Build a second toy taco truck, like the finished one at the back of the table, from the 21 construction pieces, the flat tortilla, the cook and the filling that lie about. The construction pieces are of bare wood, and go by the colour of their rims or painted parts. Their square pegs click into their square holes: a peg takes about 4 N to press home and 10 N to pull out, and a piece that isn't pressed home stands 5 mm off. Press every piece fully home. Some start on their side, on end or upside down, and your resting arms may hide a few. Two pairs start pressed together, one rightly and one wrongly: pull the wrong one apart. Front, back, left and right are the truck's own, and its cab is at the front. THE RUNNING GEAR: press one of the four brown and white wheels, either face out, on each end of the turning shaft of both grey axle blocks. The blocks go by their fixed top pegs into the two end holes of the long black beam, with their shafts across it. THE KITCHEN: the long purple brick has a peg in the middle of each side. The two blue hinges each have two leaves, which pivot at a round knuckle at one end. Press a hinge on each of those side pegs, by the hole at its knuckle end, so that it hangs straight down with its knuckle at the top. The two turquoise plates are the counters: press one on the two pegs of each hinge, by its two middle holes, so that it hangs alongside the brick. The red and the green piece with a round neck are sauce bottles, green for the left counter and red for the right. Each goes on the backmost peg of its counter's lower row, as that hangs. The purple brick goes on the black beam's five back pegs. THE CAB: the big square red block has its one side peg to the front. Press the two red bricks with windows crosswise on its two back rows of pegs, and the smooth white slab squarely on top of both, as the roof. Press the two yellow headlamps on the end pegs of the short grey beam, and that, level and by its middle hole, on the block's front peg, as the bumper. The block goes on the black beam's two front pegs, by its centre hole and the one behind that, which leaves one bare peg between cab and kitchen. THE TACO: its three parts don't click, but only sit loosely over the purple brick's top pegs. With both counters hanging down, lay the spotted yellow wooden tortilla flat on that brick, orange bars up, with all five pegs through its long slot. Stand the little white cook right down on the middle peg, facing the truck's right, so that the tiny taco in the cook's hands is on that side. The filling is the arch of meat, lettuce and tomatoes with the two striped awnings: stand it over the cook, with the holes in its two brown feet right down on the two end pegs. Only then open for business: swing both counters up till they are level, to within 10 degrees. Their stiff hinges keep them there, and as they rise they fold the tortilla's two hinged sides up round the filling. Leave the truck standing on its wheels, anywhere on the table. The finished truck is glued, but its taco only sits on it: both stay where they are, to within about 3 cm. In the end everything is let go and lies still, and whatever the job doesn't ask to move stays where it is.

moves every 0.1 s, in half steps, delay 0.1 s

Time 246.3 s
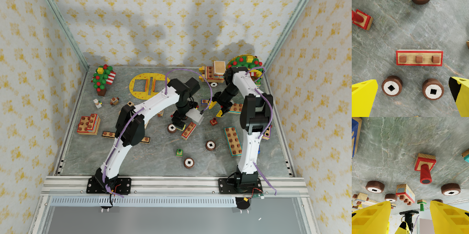C561 R553718379458586473559504420050 L517715365524596488447502415092

L494520474493506509500
L495516478495504509500
L495516478495504509500
L496514480495504509500
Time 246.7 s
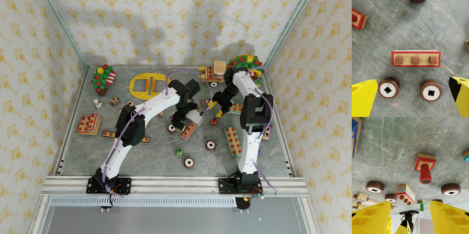C561 R553718379458586473559504420050 L517716364522597486446501416092

L496512480495504509500
L496512480495504509500
L494512481494504507500
L492510486496502506500
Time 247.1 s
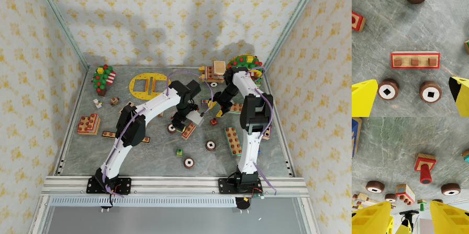C561 R553718379458586473559504420050 L517717363522597486445500416092

L489506489496502506500
L490504491496502506500
L493502494
L496500495
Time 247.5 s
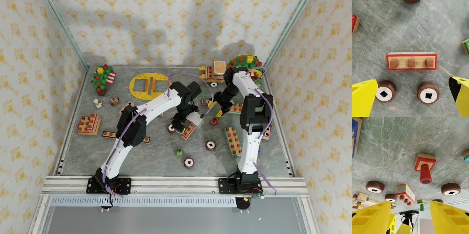C561 R553718379458586473559504420050 L517718361519597485445498417092

L500496500
L503492501
L503490503
L504492505
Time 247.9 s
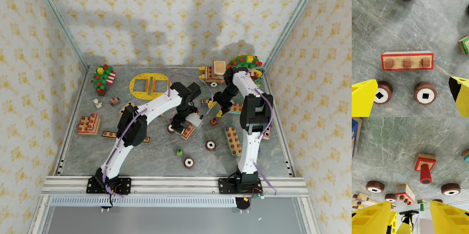C561 R553718379458586473559504420050 L516719361517597483444495417092

L504492505
L503494503
hold
hold
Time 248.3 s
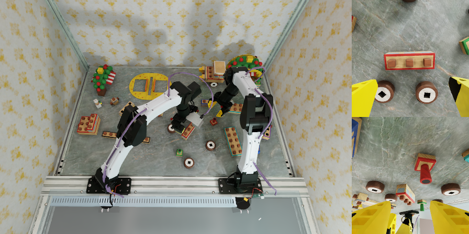C561 R553718379458586473559504420050 L516718361518597484444497417092

hold
L508518499
L514532498501502497500
L519544499
L520548500
L519548503
